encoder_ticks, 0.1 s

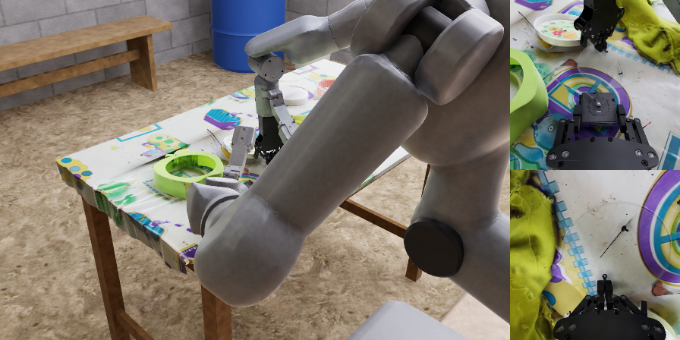R joints 72 0 -113 -32 -7 -33 62, 505 -84 12, -4 -4 -100, 37 93 -5, 2. L joints -21 42 59 -81 -34 -2 -22, 432 56 27, 45 -77 -45, -86 -51 0, 47. Camera -249 744 658, 60 -61 -52, -72 -70 0
2868,2049,766,1682,1968,1676,2750,2,1811,2522,2720,1130,1661,2028,1803,47

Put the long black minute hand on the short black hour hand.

2877,2060,769,1658,1973,1685,2757,1,1811,2523,2722,1130,1661,2034,1801,3
